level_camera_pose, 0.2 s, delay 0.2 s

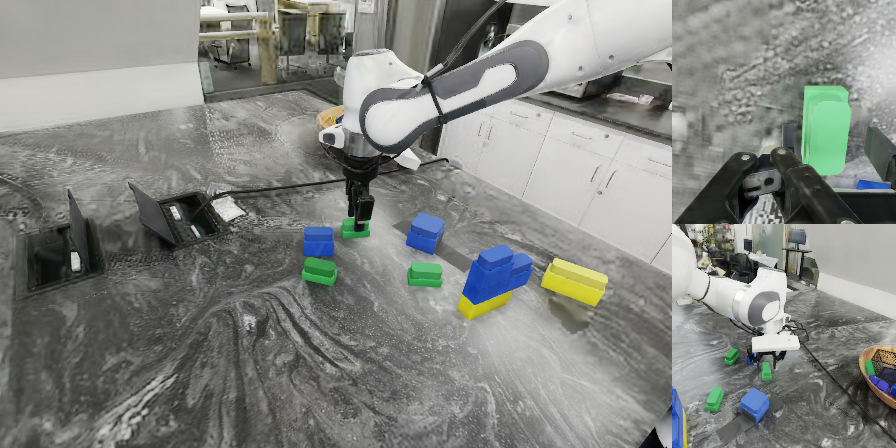R 63 460 672, 0 100 -1, 19 -1 -98, 56. Camera 499, 2 57 82, 100 -4 0
R516615418500600499519499402056

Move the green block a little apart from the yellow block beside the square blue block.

R515619418500600499519499402056
